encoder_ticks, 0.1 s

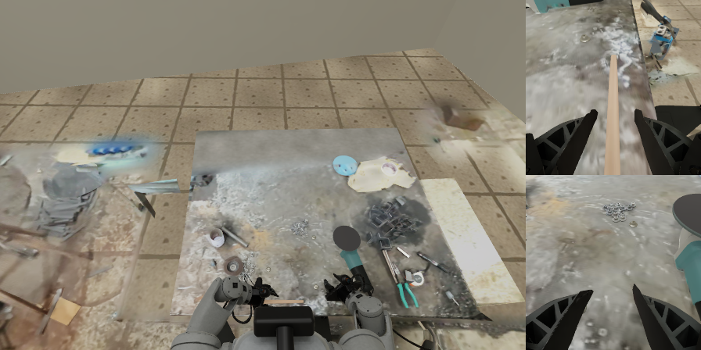R joints -131 -73 110 -131 3 40 35, 322 -242 74, 69 28 -67, 37 -93 -1, 50. L joints 101 -65 -67 -111 19 19 -67, 248 -22 18, 1 -74 -67, -100 -1 0, 47. Camera -43 47 1216, 62 -1 -78, 0 -100 1
557,1220,3301,561,2080,2504,2444,50,3193,1314,1285,784,2268,2267,1281,47

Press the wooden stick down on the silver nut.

635,1280,3376,624,2125,2530,2496,71,3184,1310,1294,807,2269,2253,1284,3
